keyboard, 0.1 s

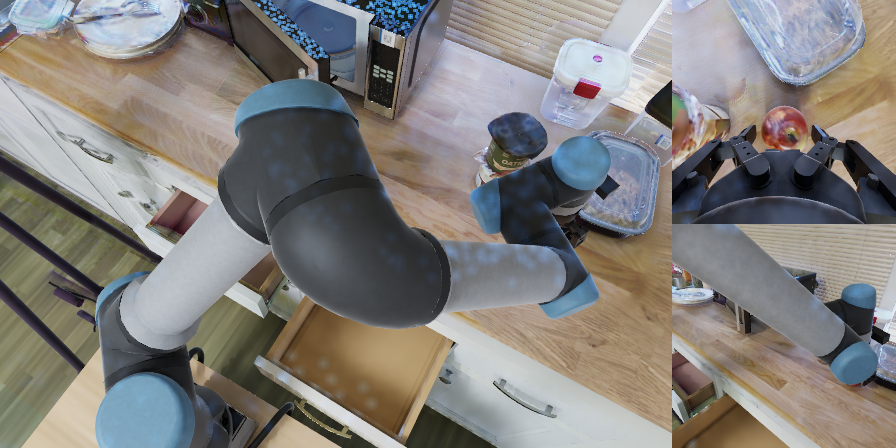R 413 838 431, 22 96 15, 56 0 -83, 85. Camera 879, 0 89 46, 100 0 0

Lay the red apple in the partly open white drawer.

> d1 f1
